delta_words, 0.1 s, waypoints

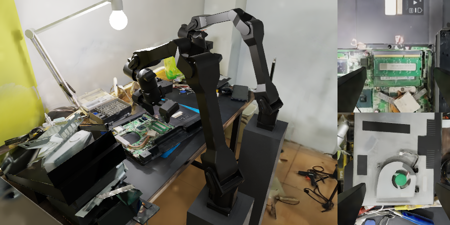R 170 488 1232, 24 93 28, 81 -3 -59, 79. L -33 516 835, 23 95 20, 71 -2 -71, 75. Camera 594, 0 51 86, 100 0 0

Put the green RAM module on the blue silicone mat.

R up 9 tipleft 1 open 1 L right 0 tipleft 1 close 1
